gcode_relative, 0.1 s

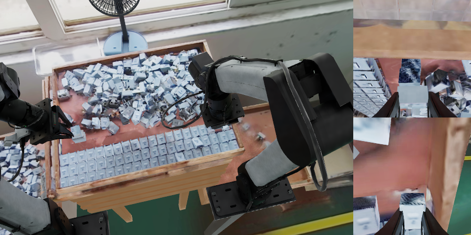R 202 -222 25, 0 -24 -97, 0 -97 24, 19. L 256 195 58, 0 -46 -89, 100 3 -1, 28. Camera -116 -6 737, 45 -11 -88, -22 -97 1

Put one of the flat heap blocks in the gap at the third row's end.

T1 G91 G1 X0.0 Y0.0 Z0.0 A0.0 B0.0 C0.0 S5.7
T2 G91 G1 X-0.5 Y-0.1 Z-0.2 A0.0 B0.0 C0.0 S17.5
